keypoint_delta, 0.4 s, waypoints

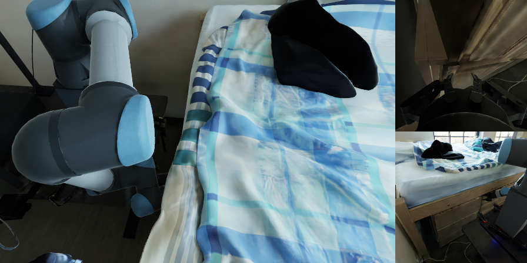R 14 861 396, 70 49 52, -39 87 -30, 46. Camera 483, 0 79 61, 100 0 0

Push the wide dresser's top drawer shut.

R508503505500501497504494501
